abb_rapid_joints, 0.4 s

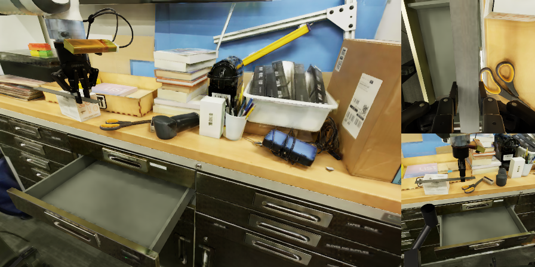R joints 25 3 2 -114 -2 116 -68, 500 255 116, -2 -2 -100, 100 9 -2, 26. Camera 182 -379 329, 75 46 -47, 53 -85 3
MoveAbsJ [25.4,2.9,2.1,-113.7,-1.5,115.8,-67.5], vmax, fine, tool0;
g_MoveTo 26.2;

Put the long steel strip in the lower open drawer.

MoveAbsJ [22.5,-9.7,-1.0,-140.6,-1.3,131.9,-78.3], vmax, fine, tool0;
g_MoveTo 0.5;
